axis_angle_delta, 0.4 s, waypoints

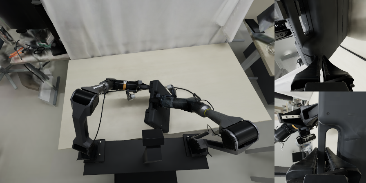R 225 -67 193, 33 83 -45, -8 -45 -89, 15. L 325 -44 169, 1 -96 -27, 22 27 -94, 6. Camera -102 25 956, 45 -1 -89, -5 -100 -1

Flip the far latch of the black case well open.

right position: -0.8 -0.4 -1.7; rotation: -0.84 -0.13 0.52 3.6; gripper: 0.0
left position: -0.6 -1.8 2.8; rotation: -0.93 -0.18 -0.33 3.9; gripper: 0.6
